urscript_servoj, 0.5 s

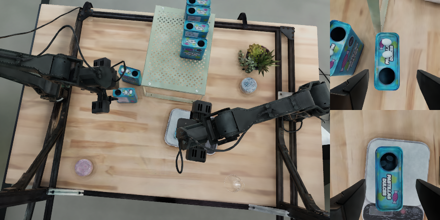R joints 22 108 97 -63 9 23, -126 -62 158, 5 31 -95, 100 -7 3, 54. L joints -3 59 43 -46 -4 -7, 2 211 132, 6 -49 -87, -99 -10 -1, 53. Camera -238 21 1010, 21 1 -98, 8 -100 1
servoj([0.3782, 1.8898, 1.6869, -1.1010, 0.1515, 0.4093]) # right
rq_move(85) # right
servoj([-0.0445, 1.0271, 0.7534, -0.8026, -0.0754, -0.1187]) # left
rq_move(86) # left

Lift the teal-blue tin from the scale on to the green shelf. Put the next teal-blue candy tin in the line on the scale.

servoj([0.4382, 1.6909, 1.3943, -0.8376, 0.2572, 0.4339]) # right
rq_move(84) # right
rq_move(83) # left
